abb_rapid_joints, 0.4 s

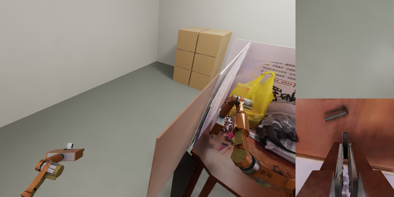R joints 152 -94 -32 -53 -28 94 94, 735 -412 49, 7 13 -99, -88 48 0, 3. L joints 73 99 -93 -83 9 46 -17, 651 451 -25, 73 -1 -68, 0 -100 2, 84. Base. Camera 116 -1 753, 82 0 -58, 0 -100 0
T_ROB_R: MoveAbsJ [151.9,-93.6,-32.4,-53.3,-27.6,94.3,93.8], vmax, fine, tool0;
T_ROB_R: g_MoveTo 2.6;
T_ROB_L: MoveAbsJ [72.6,98.6,-93.4,-83.3,9.3,46.1,-17.1], vmax, fine, tool0;
T_ROB_L: g_MoveTo 83.6;
Set_base [0.0,0.0,0.0];

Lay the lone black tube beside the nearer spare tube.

T_ROB_R: MoveAbsJ [151.1,-93.0,-31.6,-50.5,-27.3,91.2,94.0], vmax, fine, tool0;
T_ROB_R: g_MoveTo 0.0;
